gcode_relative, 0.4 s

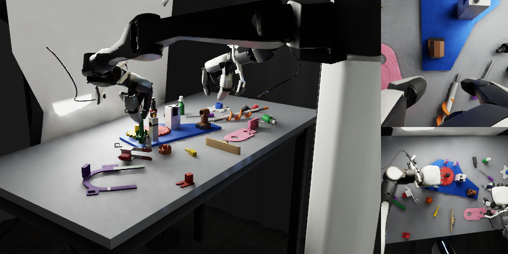R 427 -142 120, 14 21 -97, 98 -16 11, 46, tips -11 -107 81, -11 -36 87, -23 -74 14, -41 -74 7, -58 -73 -5. L 471 163 92, -34 -11 -94, 23 -97 3, 11, tips 14 -89 76, 14 -52 75, 18 -72 14, 35 -73 4, 53 -71 -3. Camera -527 1046 492, 64 -71 -31, -74 -67 0

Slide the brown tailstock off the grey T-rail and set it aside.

T1 G91 G1 X-1.6 Y24.1 Z-16.6 A-7.2 B4.3 C0.7 S42.2
T2 G91 G1 X0.0 Y0.0 Z0.0 A0.0 B0.0 C0.0 S0.0
